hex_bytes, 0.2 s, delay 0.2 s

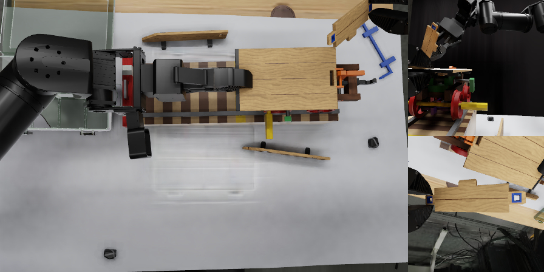R 308 487 227, -43 79 43, -28 -57 78, 13. L 117 557 127, 99 -12 1, 12 99 1, 4. Camera 699, 9 99 7, 100 -9 0

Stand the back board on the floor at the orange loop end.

86781B7ED6DF8F46D8FFF800800800800800800FFF
